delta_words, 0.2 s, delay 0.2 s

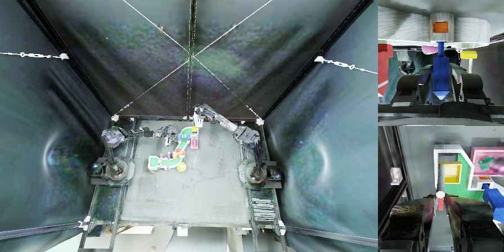R 62 1095 567, -20 98 2, -2 2 -100, 5. L -45 1136 473, 95 32 2, -1 -1 100, 23. Camera 1226, 2 90 45, 100 -2 0

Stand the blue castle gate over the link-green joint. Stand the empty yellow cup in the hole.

R right 0 close 5 L down 17 near 2 cw 1 close 23
